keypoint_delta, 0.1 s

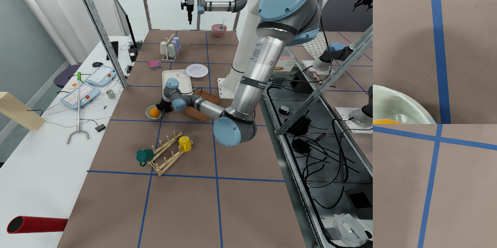R 32 686 1870, -3 100 4, -13 -4 99, 87. L -185 859 710, -33 94 5, 93 33 -14, 7. Camera 914, -1 82 57, 100 1 0

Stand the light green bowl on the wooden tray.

L501483500496498500508502498
